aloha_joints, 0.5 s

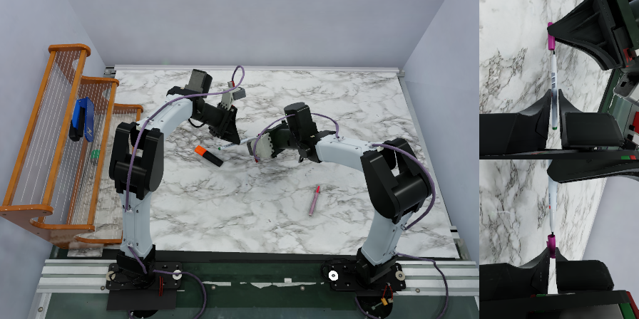R joints 28 105 61 3 -20 -88, 419 -45 78, 44 65 -62, 62 28 73, 11. L joints -18 121 95 -42 50 19, 387 51 96, 0 -80 -59, -73 -41 55, 11. Camera -165 39 951, 49 0 -87, 0 -100 0
[-0.323, 2.114, 1.661, -0.729, 0.876, 0.331, 0.13, 0.494, 1.829, 1.060, 0.061, -0.358, -1.535, 0.13]

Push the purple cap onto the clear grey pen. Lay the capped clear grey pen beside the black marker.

[-0.323, 2.114, 1.661, -0.729, 0.876, 0.331, 0.00, 0.499, 1.812, 1.063, 0.044, -0.354, -1.531, 0.00]
